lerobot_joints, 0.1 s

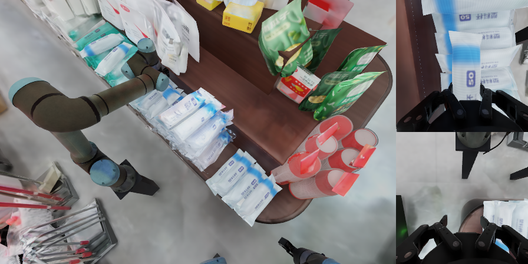R joints 61 -106 133 -117 -90 -29, 352 -428 240, 0 0 -100, 0 100 0, 88. L joints 100 -75 103 -119 -90 -75, 525 613 234, 0 0 -100, -100 8 0, 67. Camera 236 -54 1188, 22 29 -93, 71 -71 -5
{"right_j1.pos": 61.0, "right_j2.pos": -106.4, "right_j3.pos": 133.0, "right_j4.pos": -117.1, "right_j5.pos": -90.4, "right_j6.pos": -28.5, "right_grip.pos": 100, "left_j1.pos": 100.1, "left_j2.pos": -75.1, "left_j3.pos": 102.9, "left_j4.pos": -118.5, "left_j5.pos": -90.0, "left_j6.pos": -75.0, "left_grip.pos": 77}

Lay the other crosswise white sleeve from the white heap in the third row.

{"right_j1.pos": 61.0, "right_j2.pos": -106.4, "right_j3.pos": 133.0, "right_j4.pos": -117.1, "right_j5.pos": -90.4, "right_j6.pos": -28.5, "right_grip.pos": 100, "left_j1.pos": 100.0, "left_j2.pos": -75.5, "left_j3.pos": 102.5, "left_j4.pos": -117.9, "left_j5.pos": -90.0, "left_j6.pos": -76.2, "left_grip.pos": 31}
